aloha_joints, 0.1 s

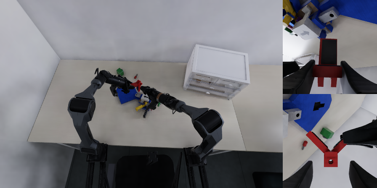R joints 28 102 -51 -30 -24 -96, 366 17 165, 60 67 -44, -9 60 79, 47. L joints -10 112 -75 -55 55 -97, 402 105 148, 17 -69 -71, 86 45 -24, 32. Camera -93 13 992, 46 2 -89, 3 -100 -1
[-0.172, 1.948, -1.314, -0.955, 0.964, -1.695, 0.32, 0.491, 1.777, -0.884, -0.521, -0.426, -1.669, 0.48]

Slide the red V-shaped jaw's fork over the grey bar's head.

[-0.172, 1.948, -1.314, -0.955, 0.964, -1.695, 0.20, 0.490, 1.785, -0.890, -0.527, -0.429, -1.668, 0.49]
